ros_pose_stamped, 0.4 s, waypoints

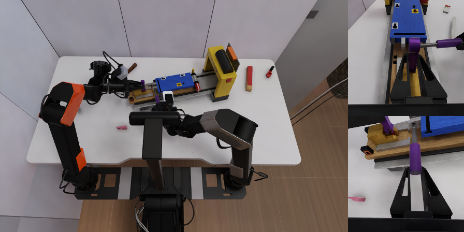R 286 9 99, 80 33 -50, 22 -94 -26, 16. L 371 86 125, 21 -93 -30, -97 -23 2, 12. Camera -178 -37 896, 46 -2 -89, -1 -100 2
right_pose: {position: {x: 0.2862, y: 0.0094, z: 0.0990}, orientation: {x: -0.866, y: -0.035, z: -0.469, w: 0.170}}
right_gripper: {position: 0.0157}
left_pose: {position: {x: 0.3714, y: 0.0860, z: 0.1246}, orientation: {x: 0.635, y: -0.495, z: 0.458, w: 0.377}}
left_gripper: {position: 0.0116}

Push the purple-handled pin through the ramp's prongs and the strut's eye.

right_pose: {position: {x: 0.2860, y: 0.0094, z: 0.0990}, orientation: {x: -0.866, y: -0.035, z: -0.469, w: 0.170}}
right_gripper: {position: 0.0000}
left_pose: {position: {x: 0.3718, y: 0.0864, z: 0.1218}, orientation: {x: 0.634, y: -0.496, z: 0.457, w: 0.379}}
left_gripper: {position: 0.0000}
